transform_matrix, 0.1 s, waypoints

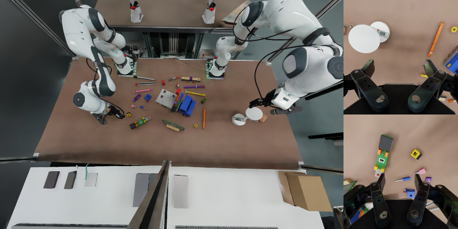R 606 -385 224, -12 15 -98, -64 -77 -4, 60. L 607 546 436, -4 3 -100, 12 -99 -4, 85. Camera 877 25 1053, -31 0 -95, -2 100 0
right matrix: 0.762 -0.636 -0.119 0.606 -0.619 -0.770 0.151 -0.385 -0.188 -0.041 -0.981 0.224; gripper: 0.060
left matrix: 0.992 0.119 -0.036 0.607 0.121 -0.992 0.034 0.546 -0.032 -0.038 -0.999 0.436; gripper: 0.085

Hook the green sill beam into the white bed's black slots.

right matrix: 0.651 -0.749 -0.119 0.628 -0.727 -0.661 0.186 -0.362 -0.218 -0.035 -0.975 0.187
